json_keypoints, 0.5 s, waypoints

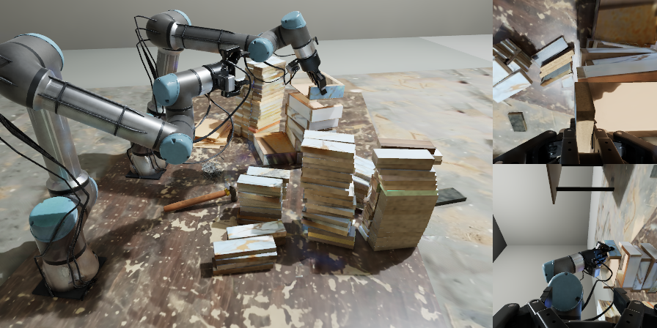R 467 117 517, 59 81 0, -1 0 -100, 83. L 727 412 356, 44 21 -87, -39 92 3, 19. Camera 613 -978 819, -12 85 -51, 99 14 0
{"right": {"points": [396.4, 20.2, 517.0, 467.8, 116.7, 568.2, 467.1, 117.1, 465.6]}, "left": {"points": [673.9, 385.8, 460.9, 719.0, 429.7, 356.9, 734.2, 393.4, 355.6]}}

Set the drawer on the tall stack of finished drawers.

{"right": {"points": [396.5, 20.1, 517.2, 467.8, 116.7, 568.0, 467.1, 117.0, 466.0]}, "left": {"points": [692.6, 405.4, 440.7, 739.2, 446.3, 337.5, 748.9, 428.5, 336.8]}}
